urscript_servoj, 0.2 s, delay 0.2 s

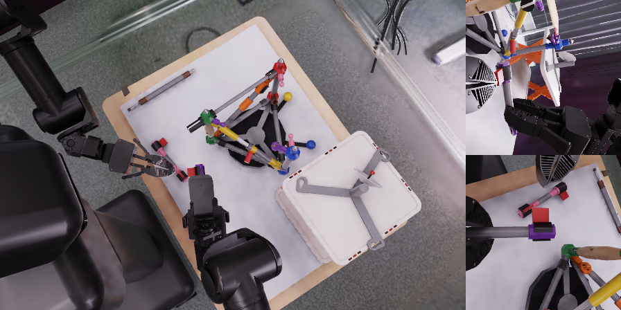R joints -56 -56 68 -139 -94 65 -25, 274 -48 147, 15 49 -86, 91 -40 -7, 14. L joints -53 70 -127 -130 16 -23 47, 244 60 164, 69 -71 -14, -72 -68 -15, 0. Camera 270 -193 1102, 13 21 -97, 85 -53 0
servoj([-0.9826, -0.9773, 1.1851, -2.4263, -1.6491, 1.1312, -0.4343]) # right
rq_move(217) # right
servoj([-0.9248, 1.2234, -2.2147, -2.2619, 0.2753, -0.4059, 0.8119]) # left
rq_move(255) # left

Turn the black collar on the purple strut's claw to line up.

rq_move(255) # right
servoj([-0.9482, 1.1445, -2.1730, -2.2414, 0.3584, -0.3555, 0.8175]) # left
